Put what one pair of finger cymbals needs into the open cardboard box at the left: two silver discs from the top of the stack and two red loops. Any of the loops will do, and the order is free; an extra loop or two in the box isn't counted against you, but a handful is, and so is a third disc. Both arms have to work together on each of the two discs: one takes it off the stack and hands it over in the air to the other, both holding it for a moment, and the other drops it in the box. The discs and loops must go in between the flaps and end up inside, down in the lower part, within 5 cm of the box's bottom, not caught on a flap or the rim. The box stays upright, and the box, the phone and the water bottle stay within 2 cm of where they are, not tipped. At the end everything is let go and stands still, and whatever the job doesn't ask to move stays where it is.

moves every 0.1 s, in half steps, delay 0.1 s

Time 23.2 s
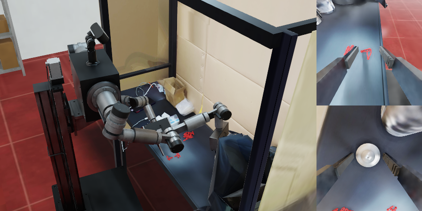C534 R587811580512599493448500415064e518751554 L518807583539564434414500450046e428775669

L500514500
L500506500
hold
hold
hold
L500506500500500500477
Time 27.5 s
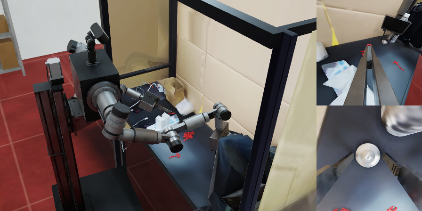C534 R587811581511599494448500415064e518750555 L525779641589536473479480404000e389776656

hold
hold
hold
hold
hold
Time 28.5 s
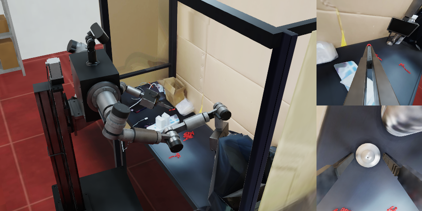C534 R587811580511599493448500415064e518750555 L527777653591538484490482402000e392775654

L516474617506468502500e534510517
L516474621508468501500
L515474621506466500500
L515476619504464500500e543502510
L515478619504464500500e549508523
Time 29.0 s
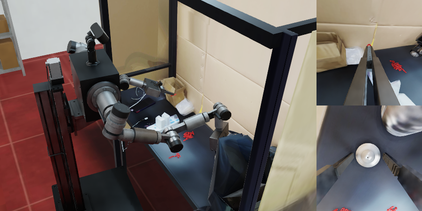C534 R587811580511599493448500415064e518750555 L531770685591539514522485404000e402774654

L518478618509460499500
L519480614508458501500
L517492598506462500500e553498518
L517500585504464500500e545510538
L512518554506480500500
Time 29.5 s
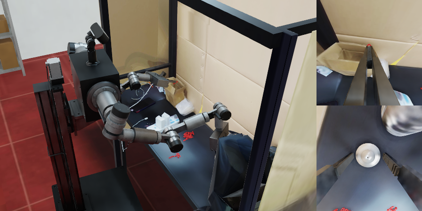C534 R587811580511599493448500415064e518750555 L535769713579538548555491417000e413774656

L509528521503494499500
L504520506e497516531
L501504503e501512526
L502498501502500501540
L500500500500500500540
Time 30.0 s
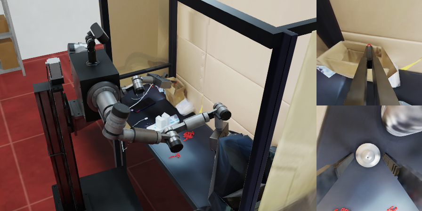C534 R587811580511599493448500415064e518750555 L537772716578537551557492418008e415777663

L500500500500500500537e502516535
L500502500500500500524e503518544
L499500502502500501511
hold
hold
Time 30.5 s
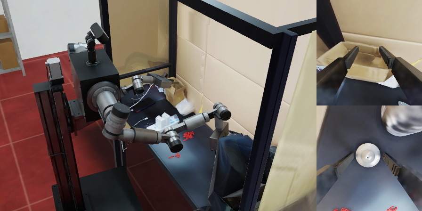C534 R587811580511599493448500415064e518750555 L537772716578537551557492418045e415778666

hold
hold
hold
hold
hold
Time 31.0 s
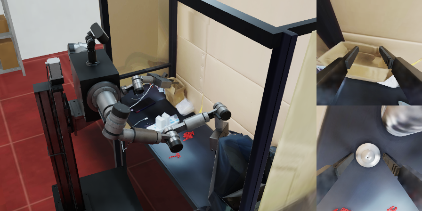C534 R587811580511599493448500415064e518750555 L536772716578537551557492418045e415778667

hold
hold
R499494502 L500486496498502499484
R499488504 L500470494498502499484
R497490501 L499460468491510495492
R500492500 L499456440485518490500e496508516
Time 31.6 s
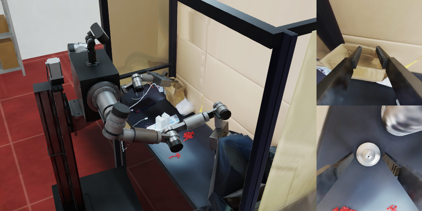C534 R587810581512599494448501415064e518750556 L537767713580537547554489417031e416778667

R500498500 L495458417478524485500e488512521
R500504500 L495458406476528485500
R500508500 L494460397474530484500
R500508500 L494458397474530484500
R500504500 L494458397474530484500e486506508
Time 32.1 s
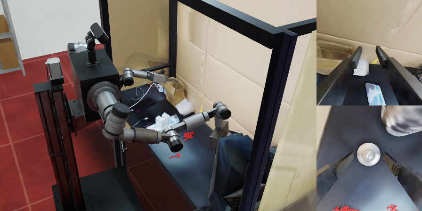C534 R587810581512599494448501415064e518750556 L535755687593532517529462412030e413780668

R500504500 L494458397474530484500e488506510
L491458398475532486500
L491456398475532486500
L495462411478526485500
L496468424479522488500
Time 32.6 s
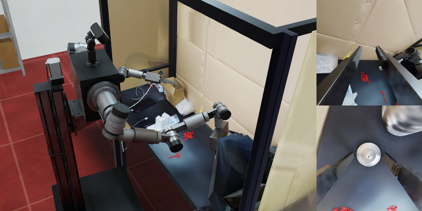C534 R587811581512599494448501414064e518750556 L533744661597518484498441419030e410781669

L507482447488516493500
L518492468493508495500
L511496487e507496492
L503498497
hold
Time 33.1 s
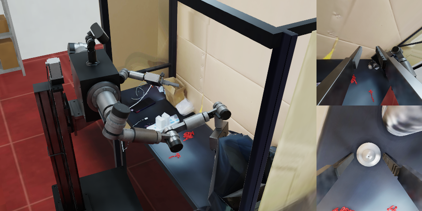C534 R587811581512599494448501414064e518750556 L535741653596513475490436424030e410781670

hold
hold
hold
R500502500
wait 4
R500500500502500501485
R500500500502500501485
R500500500500500500492
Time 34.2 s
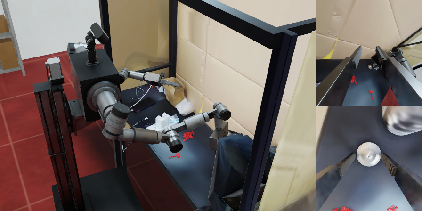C534 R587811581511599494448501415054e518750556 L535741653596513475489436424030e410781670

R500500500500500500495
R502494501
R504488501
R504478501500500500506
R502470501
R500466500
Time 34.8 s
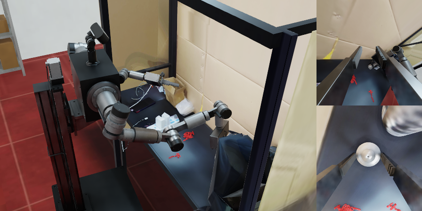C534 R587807581511599494448501415054e519749556 L535741653596513475489436424030e410781670

R500466500
R500482500
R500494500
hold
hold
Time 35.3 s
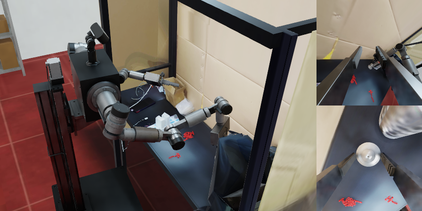C534 R588803581511599494448501415054e519747557 L535741653596513475489436424030e410781670

hold
R497488507502498501500
R493474514
R482460536511494500500
R470452557518492498500
R459444574522490498500
R452438587527486497500
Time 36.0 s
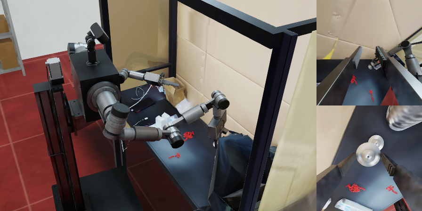C534 R582792592512599506453511412054e517747561 L535741653596513475489436424030e410781670

R451434591529486498500
R450432588530486499500
R451430584532486499500
R451430584532486499500
R452428582532486499500
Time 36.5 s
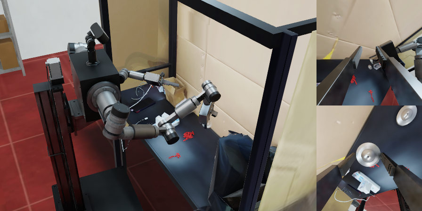C534 R569773615511593535465537414054e511746568 L535741653596513475489436424030e410781670

R450428582534486500500
R451426580536484501500
R451424580536484501500
R452426578534486500500
R452426578534486500500
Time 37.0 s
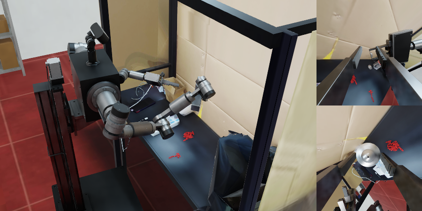C534 R555754636504577564476563426054e506744575 L535741653596513475489436424030e410781670

R457436569532486499500
R462446561528488500500
R475470548519492501500
R486492537511496500500
R493500519
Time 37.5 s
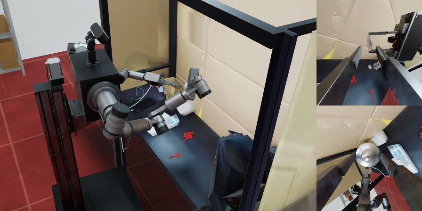C534 R547743651498562579482577439054e501743580 L535741653596513475489436424030e410781670

R498500506e504506495
Re507504492
hold
hold
hold
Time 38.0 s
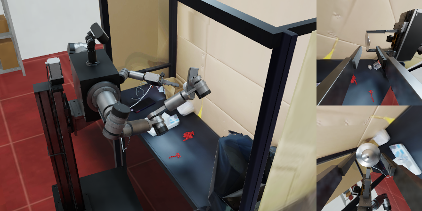C534 R547743652497561579483578440054e500743580 L535741653596513475489436424030e411781670

L509500499
L518502496
L527502495
L532500495
L529498496
L525498496
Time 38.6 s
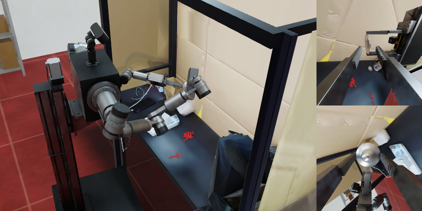C534 R547743652497561579483578440054e500744580 L542742652596513475489436424030e414780670

L513500499500500500470
L503500499500500500470
L500500500500500500480e506502513
L500500500500500500493e507504515
hold
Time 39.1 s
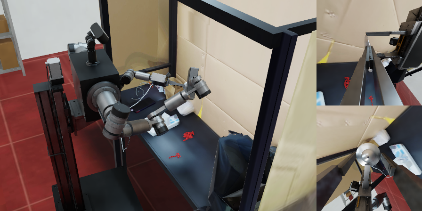C534 R547743652498561579483578440054e500744580 L544741652596513476490436424001e417779670

hold
hold
hold
R500500500500500500514
R501500498500500500510
R499498497
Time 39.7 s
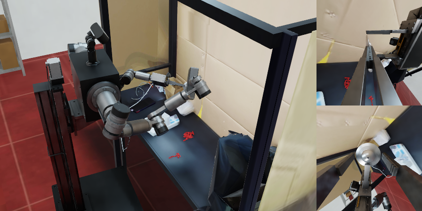C534 R547743652498561579483578440065e501743580 L544742652596513476490436424001e417780671

R500496496
R501484481
R499472468
R507462441 L493502514501496503499
R513458419e548490469 L484506526503492503499
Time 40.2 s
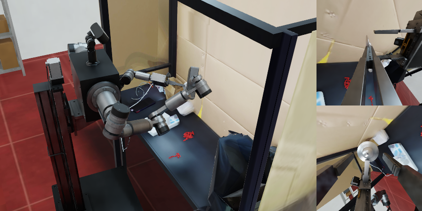C534 R547738644497561579483578439064e504742578 L543741653596514477491436423001e416779670

R513466430e544492467 L483514551506482507499
R511476449 L485524574509472510499
R505488474 L486528595511464511499
R503496493 L483534607512462513499e489494479
L482536611514460514499e497496490
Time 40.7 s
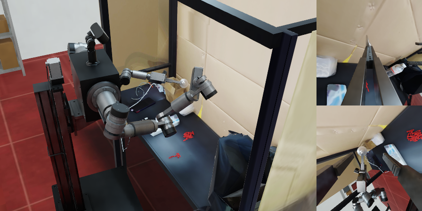C534 R550732633498561579483578439064e511740574 L539747673597523504516443419001e413778664

L482534611514460514499
L482534611514460514499
L482534611514460514499
Re506506489 L480534610514460514499e520504520
Re507506488 L479532607513460511499e525508535
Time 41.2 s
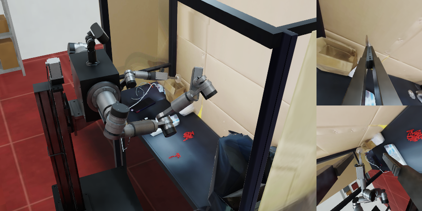C534 R549732633497561579483578440064e511740573 L534757703585532542553457427001e414777662

L485534597514464509499
L489538579512470509499
L496538545508482507499
L502536518503494503499e499514536
L502522505e498512533
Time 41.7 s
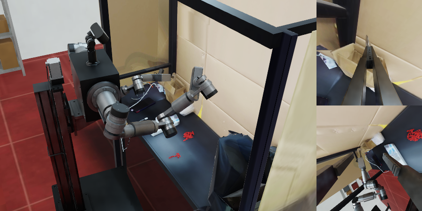C534 R549732633497561579483578440064e511741573 L532767720571533562570467437001e417778667

L500506504
L500500500500500500540
L500500500500500500540
L500500500500500500536
L500500500500500500523
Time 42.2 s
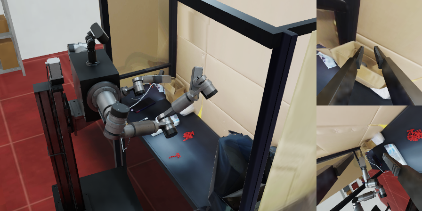C534 R549732633497561579483578440064e512741572 L532768721571533562571468437036e417779671

Re506506489 L500488500500500500540e510502514
Re506506489 L502474501500500500534e518500515
L517456496501508498524
L532446489501514496511
L538444489499516497500
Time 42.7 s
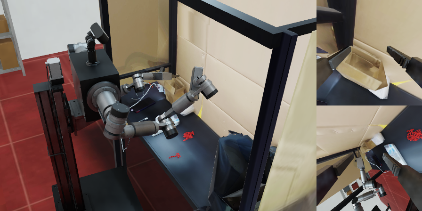C534 R549732633498561579482578439064e512741571 L535760719574532559567468433079e422778673

L540444489496516499500
L530456494494510498500
L522468498496506499500e537488522
L511484498e521496523
L502494501
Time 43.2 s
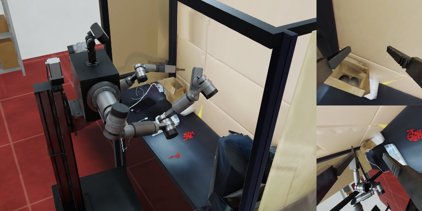C534 R549732633497561579483578440064e512741571 L543750718579533551560465428079e431775676

hold
hold
hold
hold
hold
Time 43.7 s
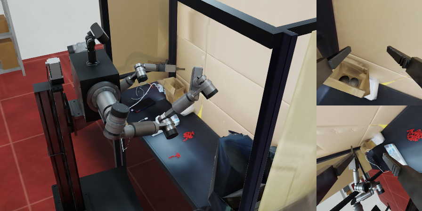C534 R549732633497561579483578440064e512741571 L542750718579533551560465428079e432775677

hold
hold
hold
hold
hold
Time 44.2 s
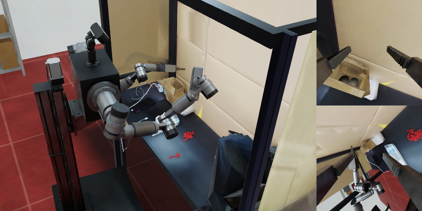C534 R549732633497561579483578440064e512742571 L542750718579533551560465428079e432775677

hold
hold
hold
hold
hold
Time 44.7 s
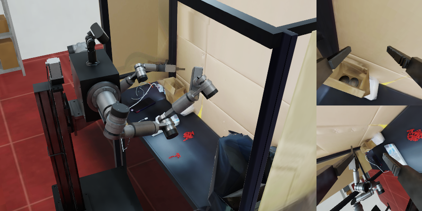C534 R549732633497561579483578440064e512742571 L542750718579533551560465428079e432775677

done
